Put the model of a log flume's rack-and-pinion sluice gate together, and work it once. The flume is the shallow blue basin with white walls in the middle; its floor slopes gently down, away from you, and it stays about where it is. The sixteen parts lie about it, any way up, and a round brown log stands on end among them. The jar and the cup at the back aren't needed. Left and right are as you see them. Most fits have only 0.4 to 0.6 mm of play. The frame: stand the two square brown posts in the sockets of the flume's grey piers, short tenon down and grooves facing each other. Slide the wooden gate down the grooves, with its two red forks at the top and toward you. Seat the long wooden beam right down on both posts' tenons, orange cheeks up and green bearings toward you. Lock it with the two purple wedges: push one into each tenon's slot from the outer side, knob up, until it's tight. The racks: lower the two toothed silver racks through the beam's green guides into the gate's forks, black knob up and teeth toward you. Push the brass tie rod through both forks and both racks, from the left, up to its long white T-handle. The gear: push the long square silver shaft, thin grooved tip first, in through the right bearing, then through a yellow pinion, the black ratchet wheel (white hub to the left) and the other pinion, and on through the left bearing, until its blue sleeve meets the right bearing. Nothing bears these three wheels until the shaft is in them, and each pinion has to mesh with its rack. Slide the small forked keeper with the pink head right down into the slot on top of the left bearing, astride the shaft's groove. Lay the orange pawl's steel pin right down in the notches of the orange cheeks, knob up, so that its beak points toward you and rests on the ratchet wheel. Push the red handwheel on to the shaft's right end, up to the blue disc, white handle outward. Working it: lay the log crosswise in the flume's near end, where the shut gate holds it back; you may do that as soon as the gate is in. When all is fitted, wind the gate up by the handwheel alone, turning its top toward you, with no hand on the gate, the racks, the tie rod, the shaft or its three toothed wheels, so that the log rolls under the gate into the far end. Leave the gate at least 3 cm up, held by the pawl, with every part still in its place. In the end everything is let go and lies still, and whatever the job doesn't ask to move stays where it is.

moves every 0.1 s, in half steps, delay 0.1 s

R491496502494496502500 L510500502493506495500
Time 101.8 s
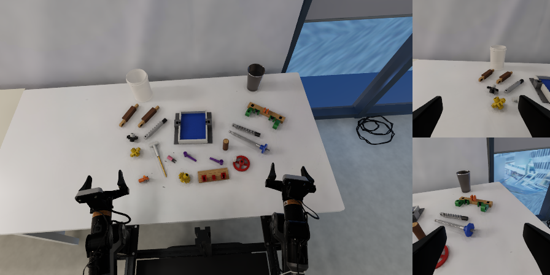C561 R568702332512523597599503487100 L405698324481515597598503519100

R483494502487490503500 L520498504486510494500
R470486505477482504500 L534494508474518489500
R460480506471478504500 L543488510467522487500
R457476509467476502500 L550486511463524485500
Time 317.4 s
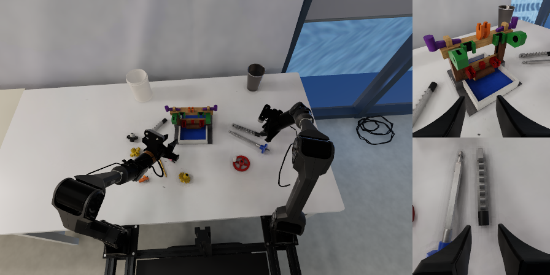C561 R557734387459589519545502589033 L459715369545544578586503449040

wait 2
R493514504
R485530508
R480544507
R478548509
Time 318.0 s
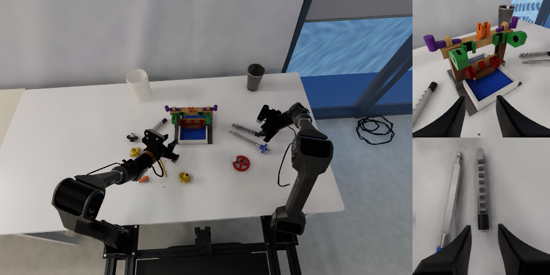C561 R555737388458589520545501589033 L459715369545544578586503449040

R481542506
R484534506
R491520502
R496510501
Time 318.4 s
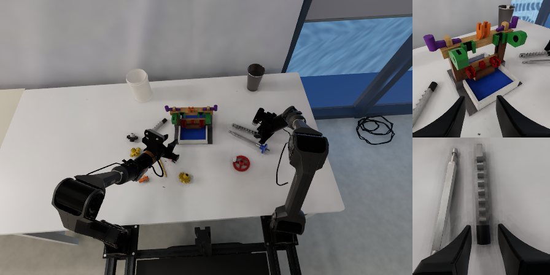C561 R552743390459589520545501589033 L459715369545544578586503449040

hold
hold
hold
hold
R500502497500498500467
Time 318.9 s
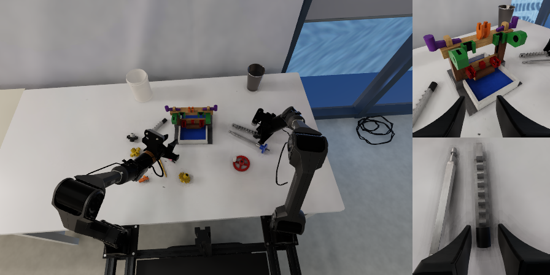C561 R552744390459589520546501589033 L459715369545544578586503449040

R500502497500498500467
R500502497500498500481
R501500499500500500483
R501502499499500501483
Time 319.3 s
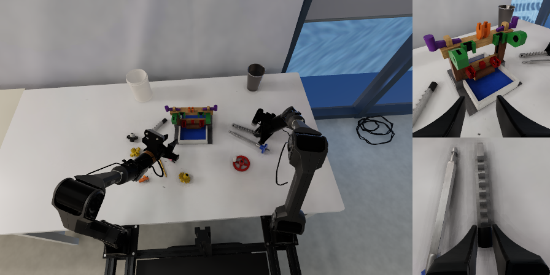C561 R552744390459589520545501589018 L459715369545544578586503449040

R501500499499500501483
R499476499
R499452499
R499436499
R501424501
R504440504
R504462504
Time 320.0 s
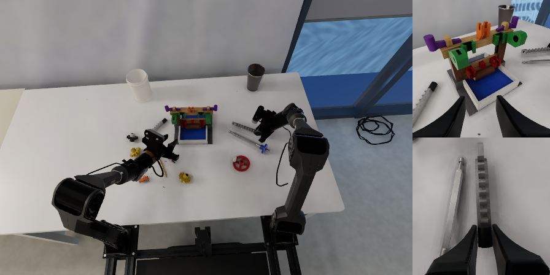C561 R551738389457589518545503590018 L459715369545544578586503449040

R503476503
R504480504
R504480504
R504480504
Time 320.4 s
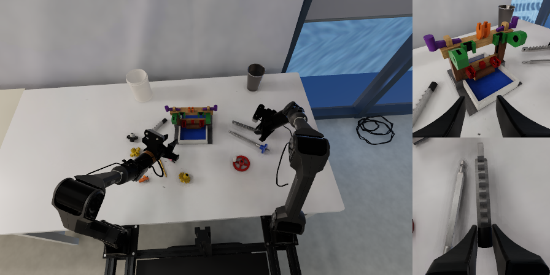C561 R551736389457589518545503589018 L459715369545544578586503449040

R503482503
R503488503
R501494501
hold
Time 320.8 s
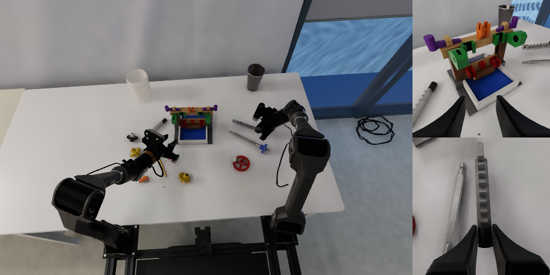C561 R552734390458589519544502590018 L459715369545544578586503449040

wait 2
R500474500 L484488506503498492500
R499446499 L465476512505498485500
R498426489505490493490 L451466508506498476500
R496418477511482488490 L446464500506500471500
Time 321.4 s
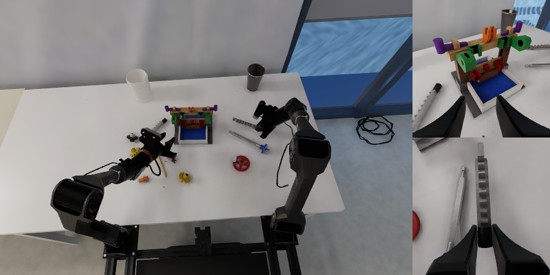C561 R552729390458589519544501590018 L455713371545541579587501450040

R493428471511478485490 L452472492503502470500
R492432464512474481490 L455478476496506466500
R493434458515470478490 L454480463491510463500
R495452467512476481490 L468486464492510470500
